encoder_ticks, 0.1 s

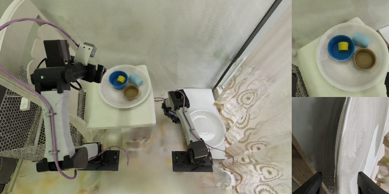R joints 13 185 109 -49 50 44, 313 -313 85, -20 -83 -52, -13 -50 85, 36. L joints 7 72 103 -75 20 18, 291 224 747, 71 -27 -65, -35 -94 0, 90. Camera -132 20 1257, 49 -2 -87, 1 -100 2
2192,4153,3284,1486,2617,2545,36,2127,2870,3217,1200,2281,2254,90

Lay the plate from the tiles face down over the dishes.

2184,4170,3277,1497,2632,2538,35,2127,2870,3217,1200,2281,2254,90
